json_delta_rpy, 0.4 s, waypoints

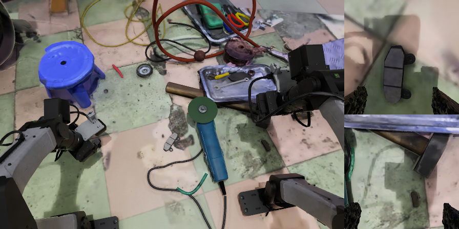R 233 -308 194, 34 -1 -94, -3 -100 0, 79. L 269 271 52, 21 -11 -97, -80 -60 -10, 65. Camera -39 31 772, 46 -8 -88, -17 -98 -1

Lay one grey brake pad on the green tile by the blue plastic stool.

{"right": {"position": {"x": -4.6, "y": 3.2, "z": 14.2}, "rotation": {"roll": 0.5, "pitch": -1.5, "yaw": 1.5}, "grip": 0.85}, "left": {"position": {"x": -6.5, "y": -1.1, "z": -4.6}, "rotation": {"roll": 0.5, "pitch": 1.2, "yaw": -1.3}, "grip": 0.68}}
